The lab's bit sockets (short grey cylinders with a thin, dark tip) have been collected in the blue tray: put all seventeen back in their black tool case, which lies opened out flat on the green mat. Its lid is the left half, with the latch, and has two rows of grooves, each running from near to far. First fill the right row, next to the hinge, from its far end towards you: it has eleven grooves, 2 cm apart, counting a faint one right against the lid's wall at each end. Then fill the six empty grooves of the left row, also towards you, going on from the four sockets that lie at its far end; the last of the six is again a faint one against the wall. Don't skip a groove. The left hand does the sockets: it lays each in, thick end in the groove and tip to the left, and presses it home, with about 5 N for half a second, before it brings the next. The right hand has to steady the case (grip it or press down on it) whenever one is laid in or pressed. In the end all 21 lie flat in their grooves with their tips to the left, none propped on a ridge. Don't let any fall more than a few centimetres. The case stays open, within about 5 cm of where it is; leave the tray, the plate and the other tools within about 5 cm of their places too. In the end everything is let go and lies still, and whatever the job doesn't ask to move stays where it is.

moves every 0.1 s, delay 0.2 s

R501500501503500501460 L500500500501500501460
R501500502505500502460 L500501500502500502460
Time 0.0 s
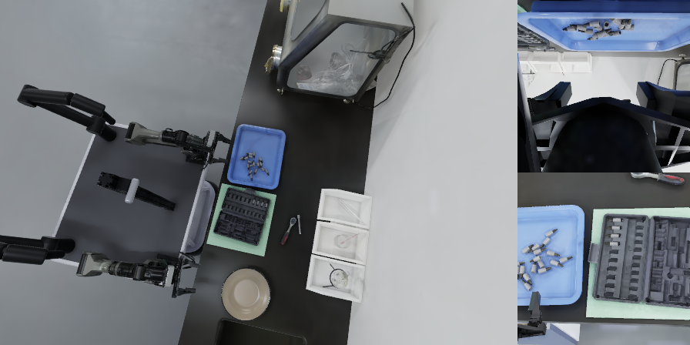C575 R440796214597519486515496599085 L469802357594528482518501598085

R504499506514500506460 L501502501507501506460
R507498510523499510460 L502503502510502510460
R513496517534501515462 L504501502514503515462
R517497521541502519479 L507494503518504516479
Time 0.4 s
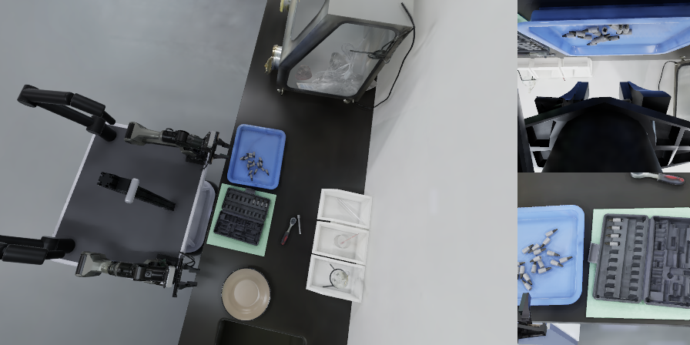C575 R441797216596526489515485598022 L469806358592537483519497598022

R521500526544506522500 L510491503520507517500
R523502529545508525500 L512493502520509518500
R526507532544512528500 L514497502519510520500
R527511535542514530500 L515500502518511521500
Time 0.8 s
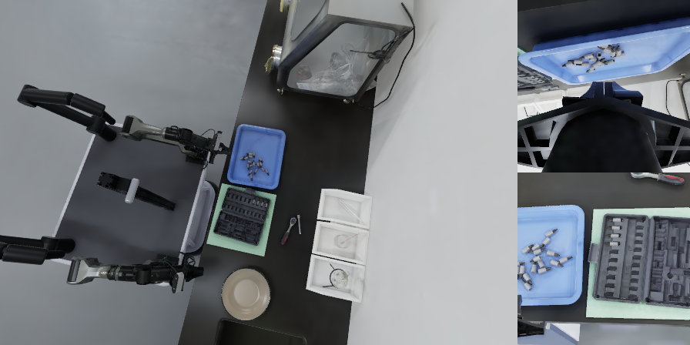C575 R446797222588547501525451584000 L469809359581557488525484595000

R527516537538517532500 L517502503517512521500
R526520539535517533500 L517505503515512521500
R523521543534520533500 L517508503513513522500
R521520546532521533500 L517511503512514523500
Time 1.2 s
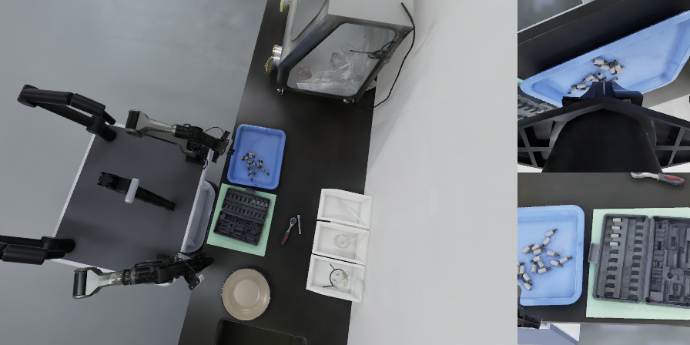C575 R455801233569571516557434549000 L473812361563578493544473586000

R518520548529522533500 L515513504511514523500
R515519550526521532500 L514515504509514523500
R508516545521519528500 L512511504507512519500
R503513540518516525500 L510506504505511515500
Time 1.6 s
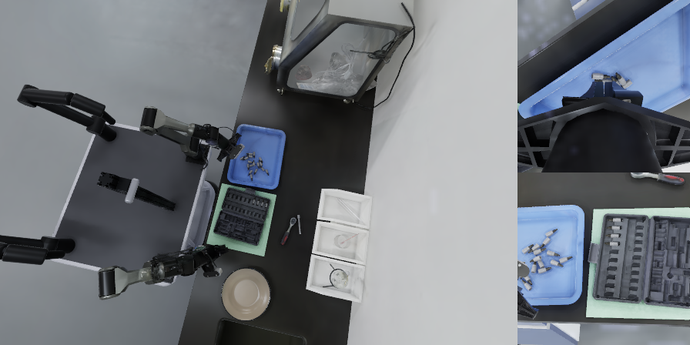C575 R465809248546584528586450509000 L478818362539592497563475574000

R497506528513510518500 L506499503503508509500
R493499520509506512500 L503495502502505506500
R490494512505501507500 L499493501501502504500
R488492508504499505500 L498492500501501503500
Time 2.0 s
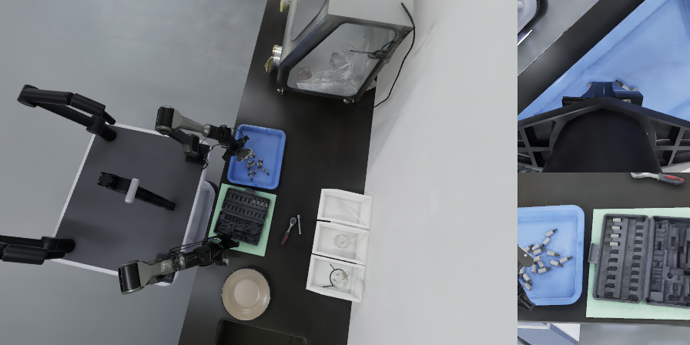C575 R470816259532588535595472484000 L482823363524597499575482564000

R487492506503498504500 L497492500
R487492505503498504500 L497492500
R487492504502497504500 L497493500
R487491504502497503500 L498495500
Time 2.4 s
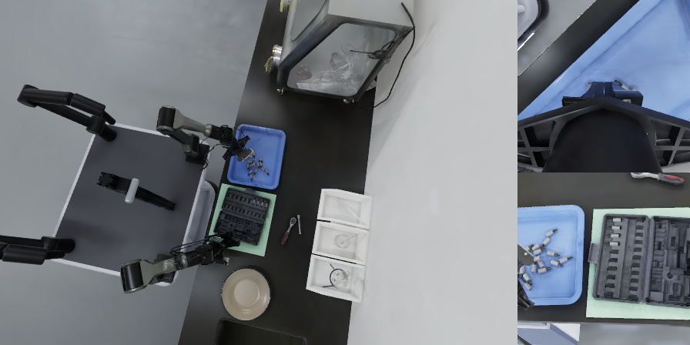C575 R471816260531588536595474482000 L482822363523597499575483563000

R488503503501498506500 L498499500500499502500
R490516502499499509500 L498503500500499502500
R492522500499499509500 L498505500500499503500
R493523500498499509500 L498506500500500503500
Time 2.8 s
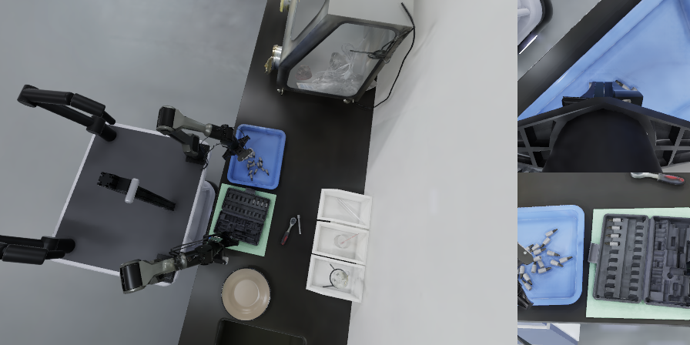C575 R468817261526589537596479484000 L481822363521598499576484564000

R494514500499499506500 L498505500
R495507499499499504500 L498504500
R496503500 L498503500
R496502500 L499503500
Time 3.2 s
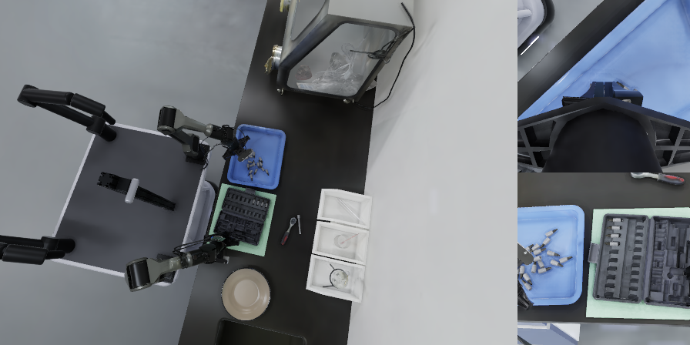C575 R467822261520591535597485484000 L481822363520598500576485564000

R495502500 L498503500
R495502500 L498503500
R496501500 L499502500
R497501500 L499502500
R498501499
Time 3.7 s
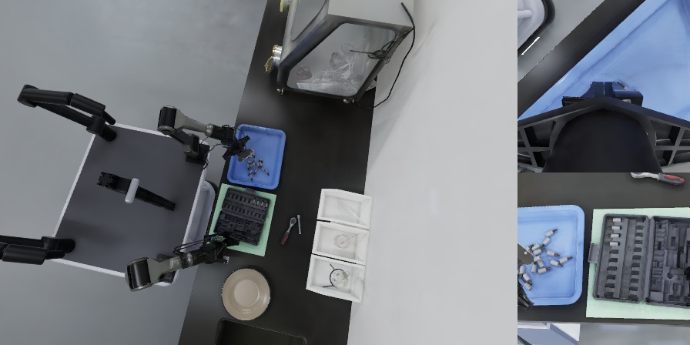C575 R467822261519591536598486484000 L481823363519598500576486564000

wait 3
L501500501
L503500502
L505500503
L507499503
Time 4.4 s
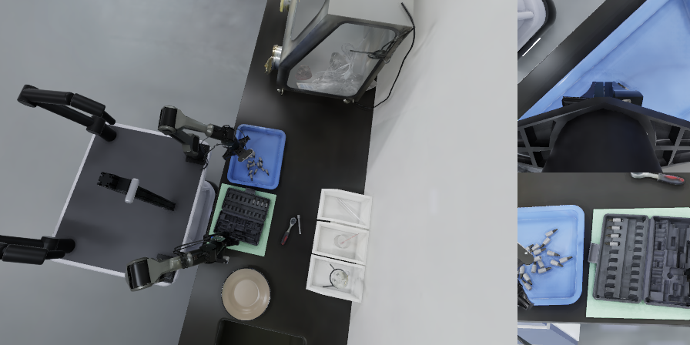C575 R466823261518592535598486484000 L481823363518598500576486563000

L509499504
L507498503
L507498503500499500500
L508498503
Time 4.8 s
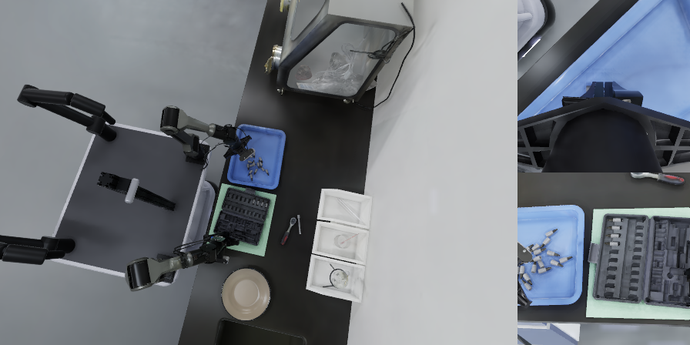C575 R466823261518592535598486484000 L482823365517598500577486563000

L509499503
L506499502
L505498502
L505498502
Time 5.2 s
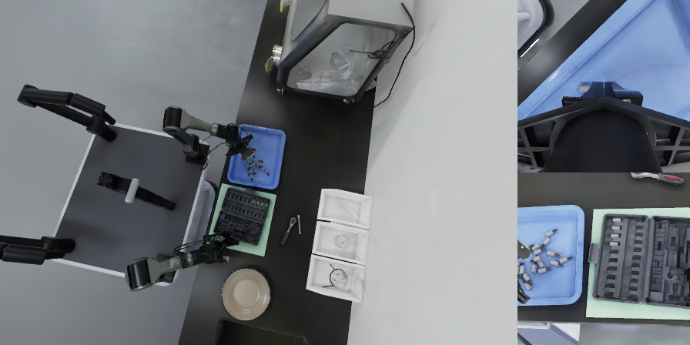C575 R466823261518592535598486485000 L485824366517599500576487563000

L504498502
L502498501
L502498500
L502498499
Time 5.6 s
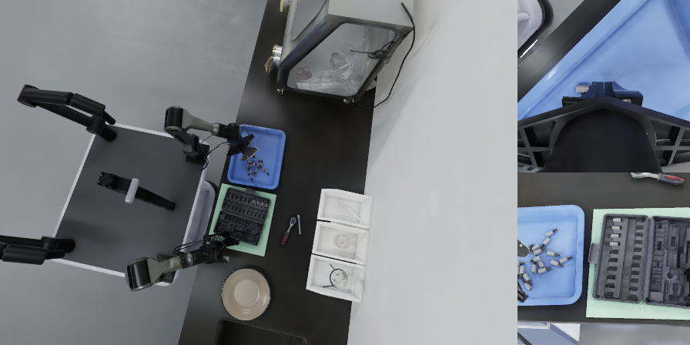C575 R466823261518592535598486485000 L486824366517599500576487563000

L502498499
L501498499
L500502499500499501500
L499505499500499503500
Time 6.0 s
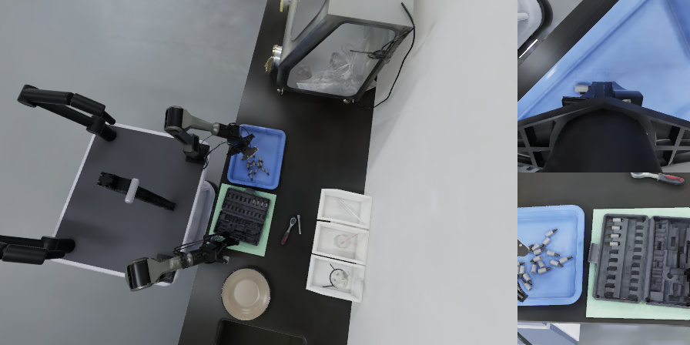C575 R466823261518592535598486485000 L486823366517599501576487563000

L498506499500499504500
L497507500500499504500
L497508500500499504500
L497508500500499504500
L497508500500500504500
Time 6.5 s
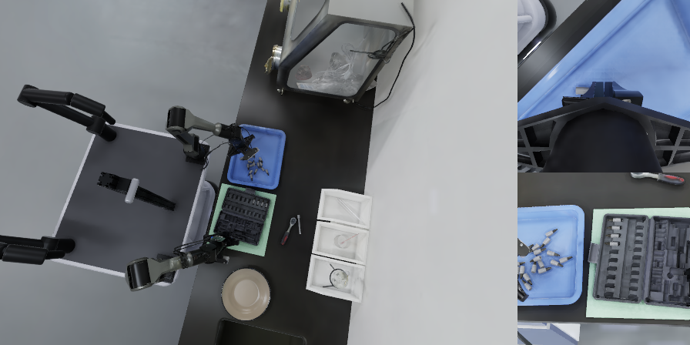C575 R466823261519592535598486485000 L485825366513599501577489563000

L496508500500500504500
L496508500500500503500
L496508499500500504500
L496508499500500504500
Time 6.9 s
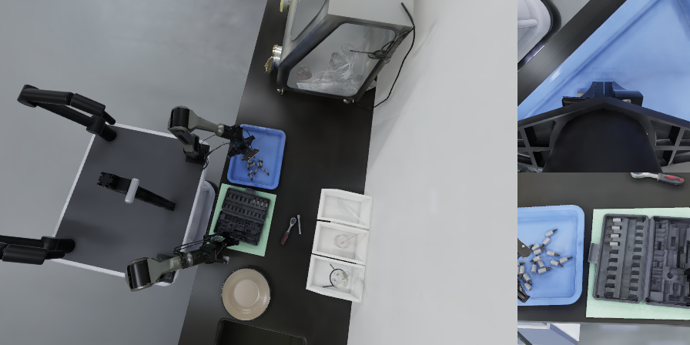C575 R466823261519592535598486485000 L485828367509600501577493563000

L495508499500500504500
L496508500500500504500
L495508500500500504500
L495508500500500504500
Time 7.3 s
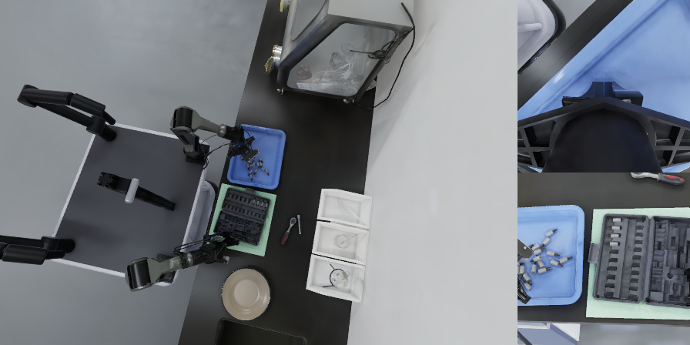C575 R466823261519592535598486485000 L484830367505600501577496563000

L495507499500500503500
L495508499500500504500
L495509499500500504500
L500500500500500500500
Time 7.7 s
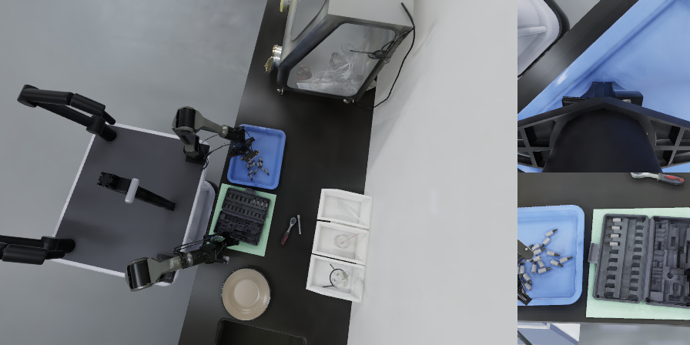C575 R466823261519592535598486485000 L483832367502600501577498563000

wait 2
L499499500
L499498500
L499498500
L499494498
L499489497500500497500
L500491496
L500495495500500499500
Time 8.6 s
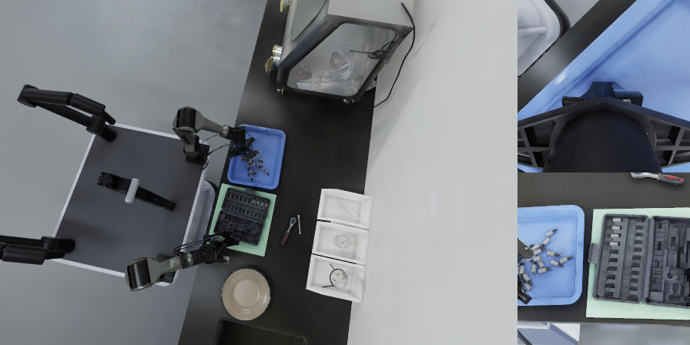C575 R466823261519592535598486485000 L483832367502600501577498563000

L502498491
L506498487
L507498485
L507499485
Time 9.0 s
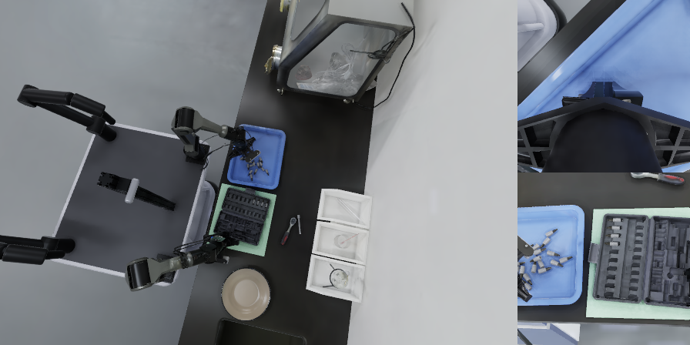C575 R466823261518592535598486485000 L485830365505600501577496563000

L507498485
L507498485499500501500
L507498485
L506498485
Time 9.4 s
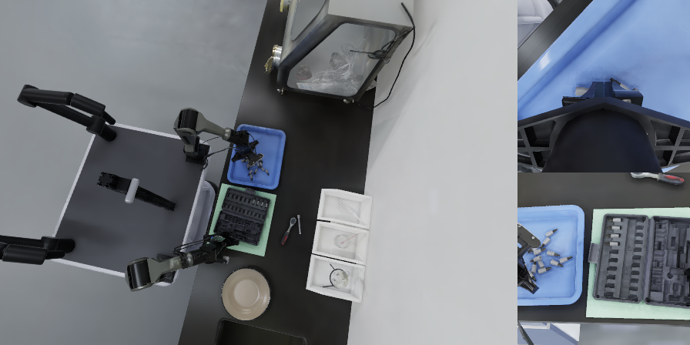C575 R466823261518592535598486485000 L489830361505600500577496563000

L504498487
L502498489
L499498493500499500500
L497499496
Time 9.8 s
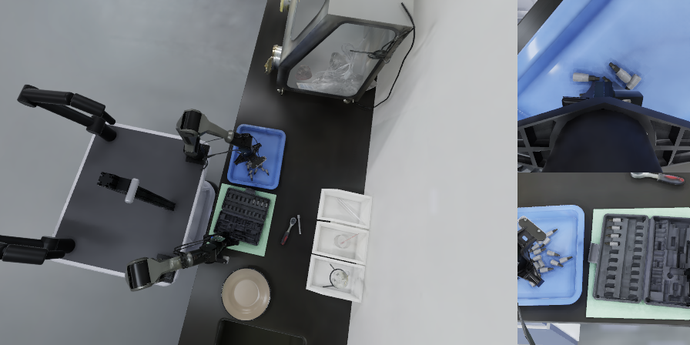C575 R466823261518592535598486485000 L492830357505600500578496563000

L495494498500499502500
L494489498500499503500
L500471523500490494500
L507455549499480483500
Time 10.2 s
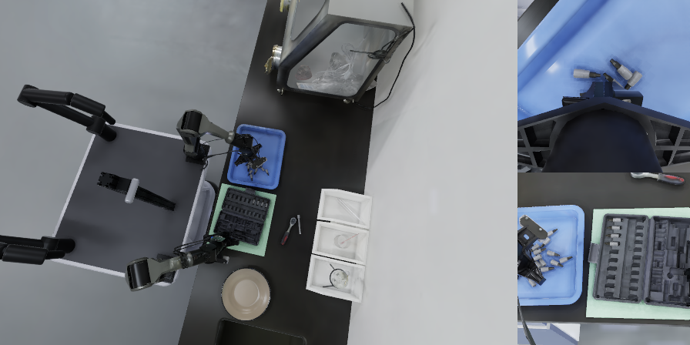C575 R466823261518592535598486485000 L492829357503600500577497563000

L512461567500473482500
L511476573502472487500
L507490548501482493500
L507493524502492495500
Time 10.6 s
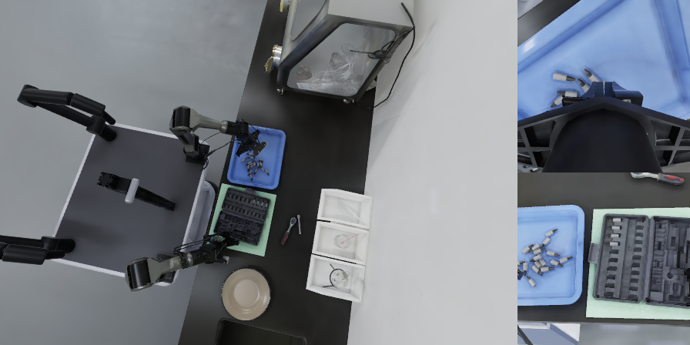C575 R466823261518592535598486485000 L494819374516599502558489581000

L506495507501498496500
L505496503501500497500
L505496502501500497500
L505496501501500497500
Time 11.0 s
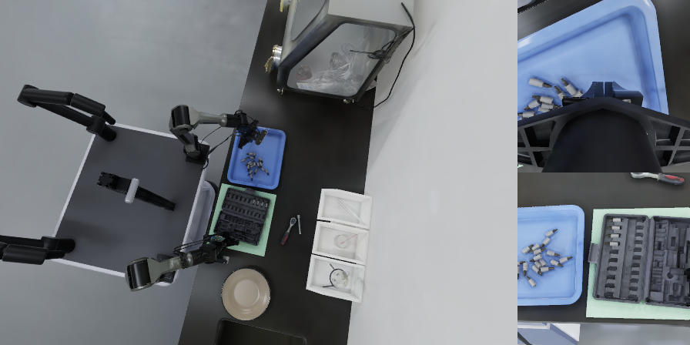C575 R466823261518592535598486485000 L495818380517598504552488585000

L504497501501500497500
L502498501
L501498501
hold
hold
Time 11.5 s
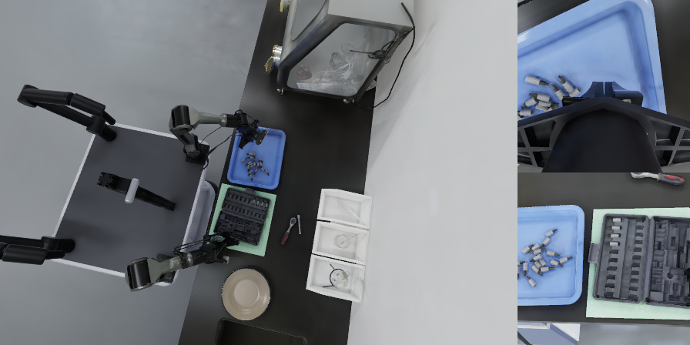C575 R466823261518592535598486485000 L496818380519598504551486585000

hold
hold
hold
hold
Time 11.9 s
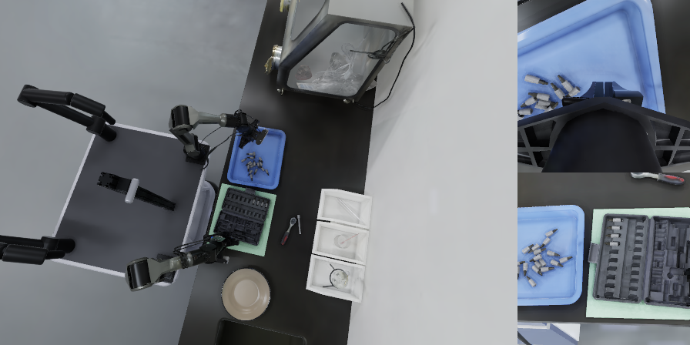C575 R466823261518592535598486485000 L497817380520598504551486585000

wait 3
L500500498499498500500
L500500496499496500500
L500501489496487500521
L501502482493479499521
L501502472488469499514
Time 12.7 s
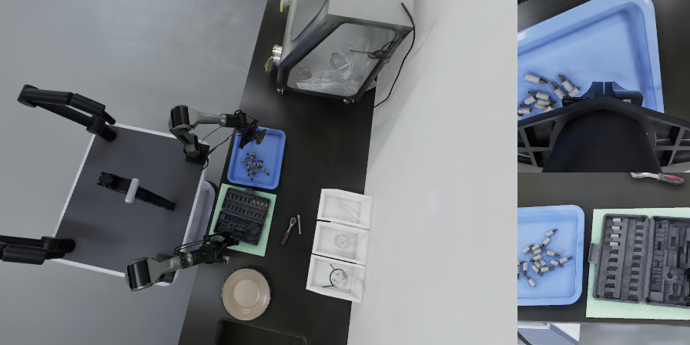C575 R466823261518592535598486485000 L496817380520598504546487588007

L501502465485461499500
L501501459482454500500
L502500454481450500500
L502500453480448502500
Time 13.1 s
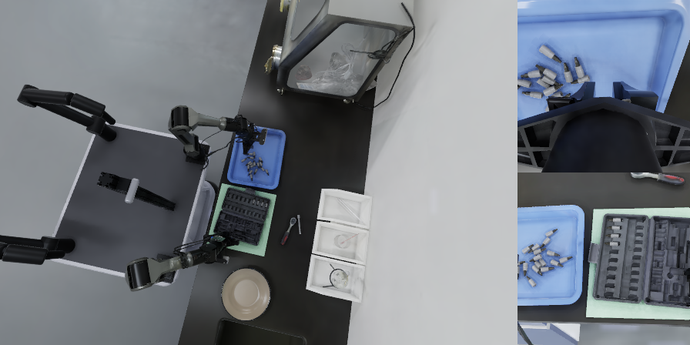C575 R466823261518592535598486485000 L496818371520598501508498600021

L501499453480447503500
L501499453479447504500
L503499453480446505500
L504499453480446506500
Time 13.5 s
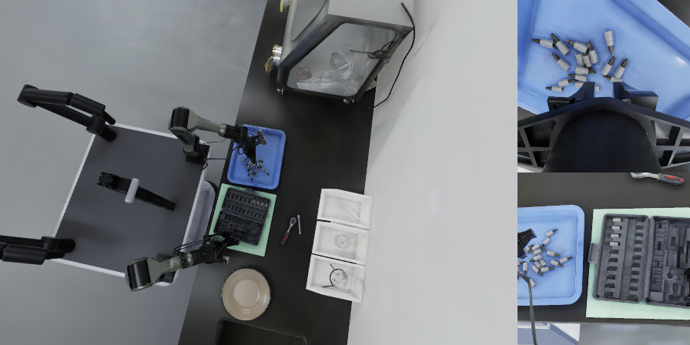C575 R466823261518592535598486485000 L496818358520598495457513589021

L503501452480446508500
L502504454481449510500
L502505456482451512500
L502509463486458512500
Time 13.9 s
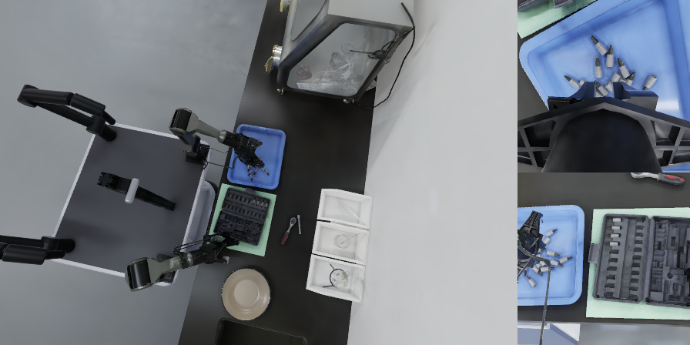C575 R466823261518592535598486485000 L497817342520597488410523537021

L501513468489464512500
L500512477492476510500
L500510484495485507500
L499505490497493505500
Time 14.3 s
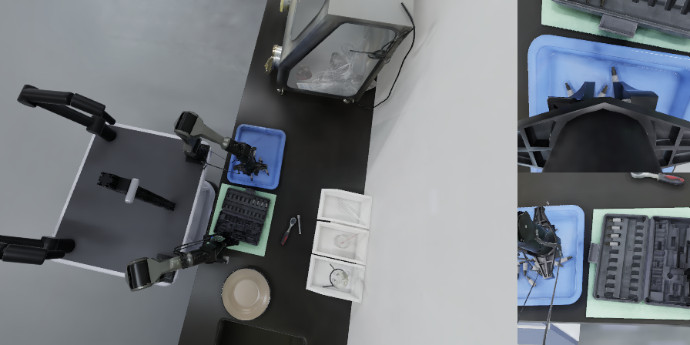C575 R466823261518592535598486485000 L498820334517597484401516497021

L499503492498497503500
L498502494
L498502494
L498502494
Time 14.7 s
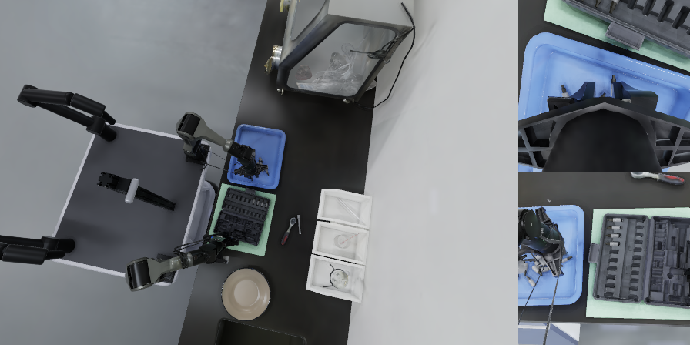C575 R466823261518592535598486485000 L498821332515597484402513488021

L498502494
L498501496
L498500498
L498500499
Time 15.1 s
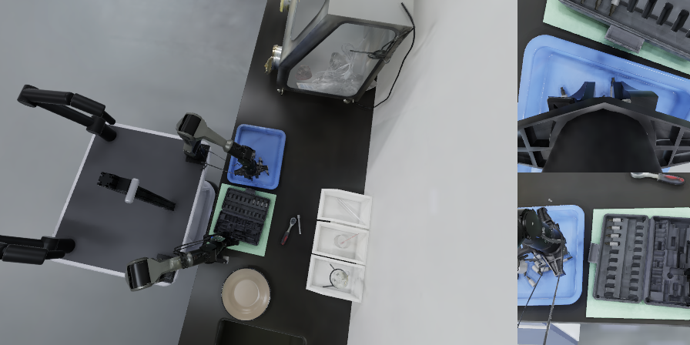C575 R466823261518592535598486485000 L498822331515597483402513487021

L497500500
L498501500
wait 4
L498506501501500502500
L497513501502500504500
L495520502502500506500
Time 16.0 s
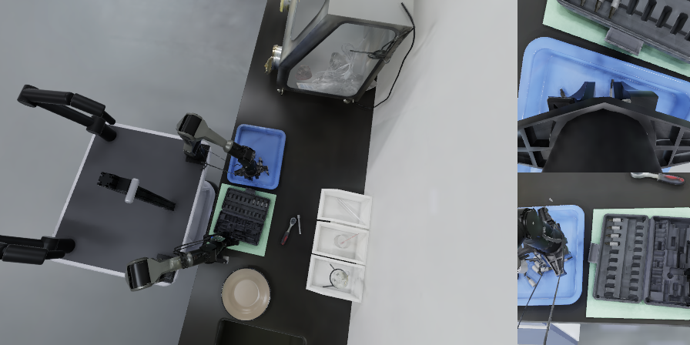C575 R466823261518592535598486485000 L498822330514597482402512487021

L495523503503500508500
L495521503503500507500
L495518503502500506500
L496512503502500504500
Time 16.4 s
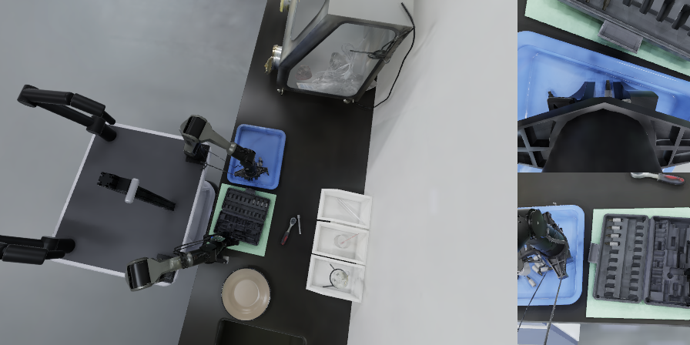C575 R466823261518592535598486485000 L497829331506599485401504487021

L497509502501500503500
L498506502
L498505502
L498503502501500501486
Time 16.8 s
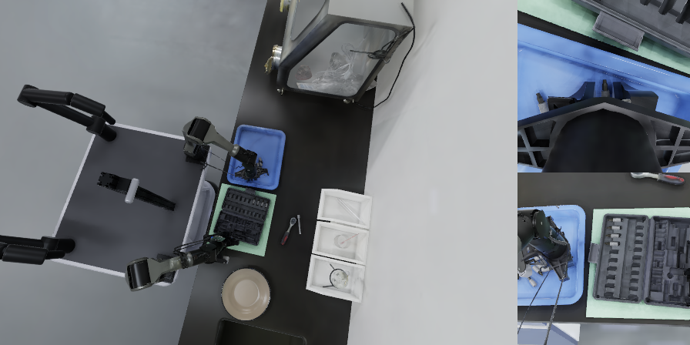C575 R466823261518592535598486485000 L496832331503599487401501487021

L498503501501500501486
L498503502501500501495
L498503502
L498503502
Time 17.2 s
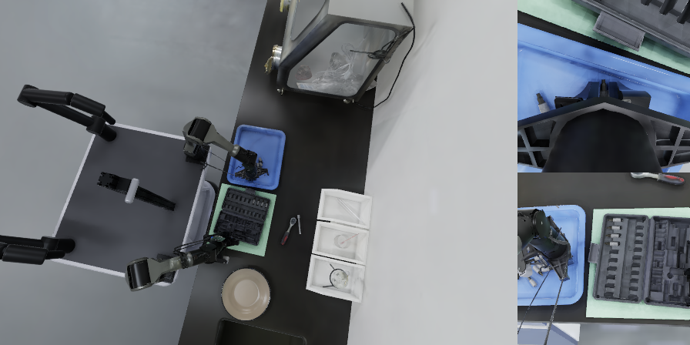C575 R466823261518592535598486485000 L496832331503599486401501487011

L498503502
L498503501
L498503501
L498503501
L498502501
R505499503 L498493501
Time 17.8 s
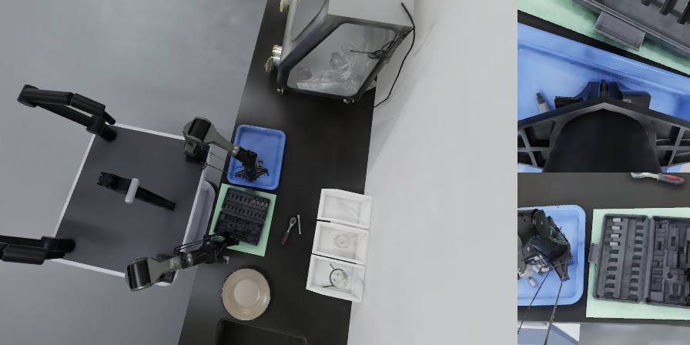C575 R466823261518592535598486485000 L496832331503599486401501487011

R510498505 L498485501
R514497507 L498478500500503498500
R517495509 L500471499498504494500
R512497507 L504463495497511489500
R506499505501501501500 L506459492498518486500
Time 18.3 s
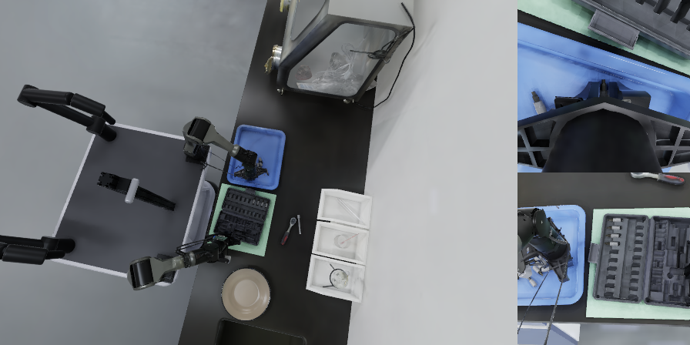C575 R469823261518592535598487485000 L495830331501599487401499487011

R502500503 L506464487500529486500
R502500503500500501500 L508469483502537486500
R502500503 L511476479505547486500
R502501503500501501500 L513480476506553486500
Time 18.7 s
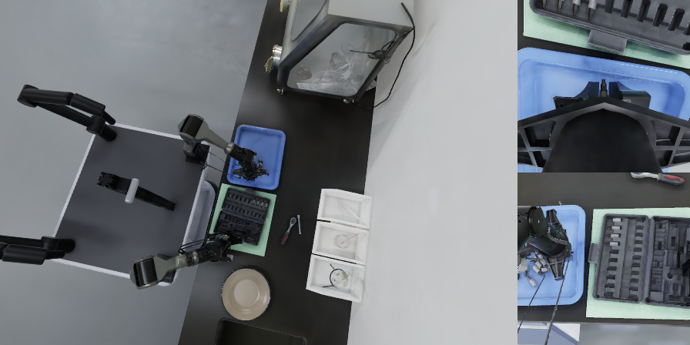C575 R470824262517592535598488485000 L495822328508598485401509507011

R502501503 L514483474508559486500
R502501503 L514486473509562486500
R502501502500500501500 L515486472510564485500
R502501502 L515485471509564485500
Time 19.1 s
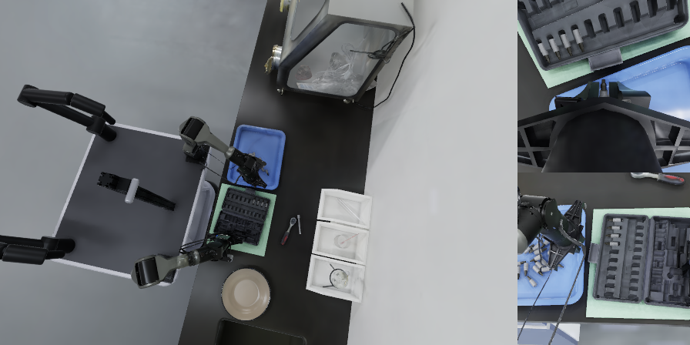C575 R470826262515593534598490484000 L498819320510598485423517562011

R502501502 L516483471509564485500
R502501502500500500500 L516482471509563484500
R502501502 L516480471509563484500
R501502502500500501500 L516479471509563483500
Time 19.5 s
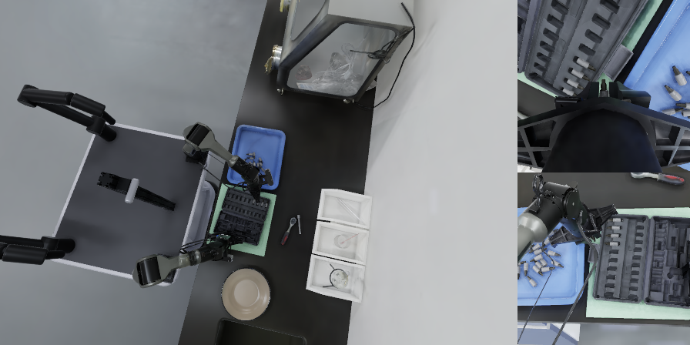C575 R469827262513593534598492484000 L502818310510599488494513599011

R501502502 L516478471509562483500
R501502502 L516477471508562483500
R502501502500500501500 L516475470509561483500
R501502502 L516474470509561483500
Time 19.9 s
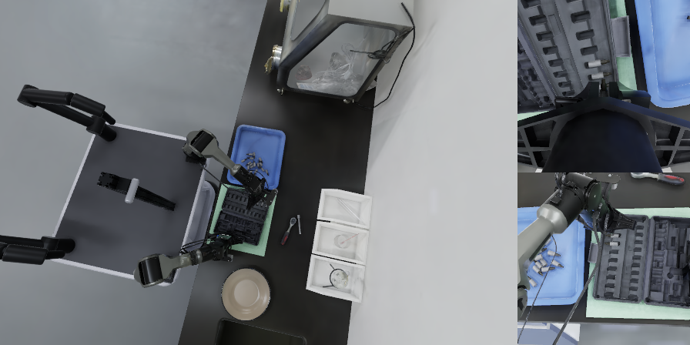C575 R469829262512594533599493484000 L505818302512599489553503585011

R501502502 L516477471509558483500
R501503502500500501500 L516481472509556484500
R501504502 L516483475508549486500
R500506502500500502500 L515483477506544487500
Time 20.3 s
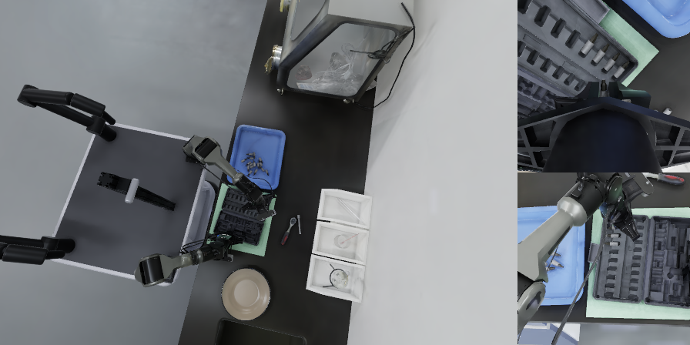C575 R469829262511594533599494484000 L508817292515598490594489533011

R500507501 L513481481504534489500
R499508501499500503500 L512479484502527489500
R498510501499500503500 L510476489500518491500
R497512500499500503500 L509475492498512492500
